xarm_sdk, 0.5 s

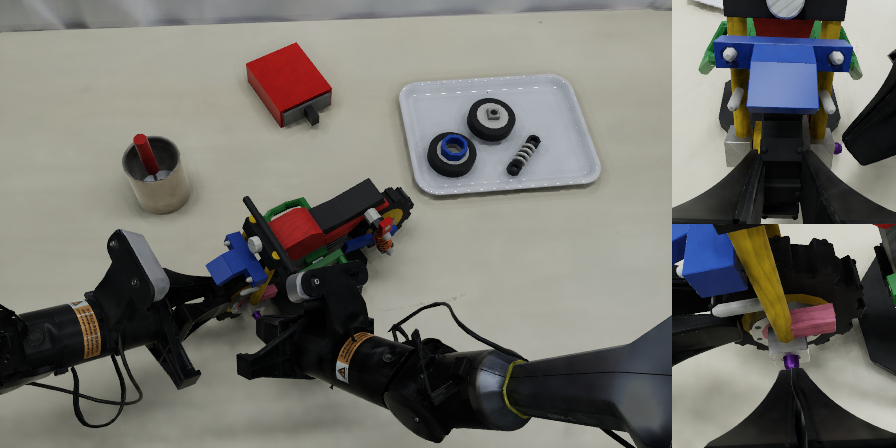R 221 59 79, 47 65 -60, 40 -76 -51, 0. L 252 119 95, 43 -75 -50, -87 -50 1, 21. Camera -6 20 737, 47 -5 -88, -4 -100 4
right.set_servo_cartesian([221.1, 59.1, 78.6, -139.6, -37.8, 0.0])
right.set_gripper_position(0)
left.set_servo_cartesian([252.0, 118.9, 94.9, 178.8, -59.9, -59.1])
left.set_gripper_position(180)

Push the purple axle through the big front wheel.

right.set_servo_cartesian([225.7, 60.1, 79.6, -139.5, -37.9, 0.3])
left.set_servo_cartesian([255.0, 122.8, 93.8, 180.2, -59.3, -60.5])
left.set_gripper_position(166)
